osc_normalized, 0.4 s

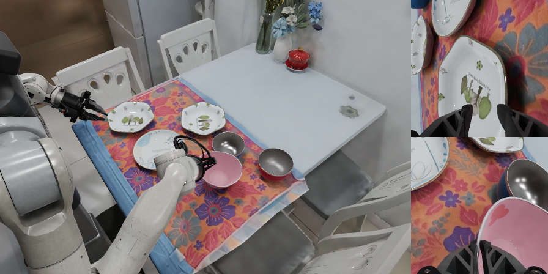R 378 -187 113, 54 35 -77, 81 -47 35, 4. L 260 287 81, 64 -43 -64, -63 18 -75, 24. Camera 66 -593 832, 43 52 -74, 77 -64 0

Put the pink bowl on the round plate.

[0.007, 0.005, -0.003, 0.000, 0.002, 0.005, 1.00, 0.000, 0.000, 0.000, 0.000, 0.000, 0.000, 0.39]
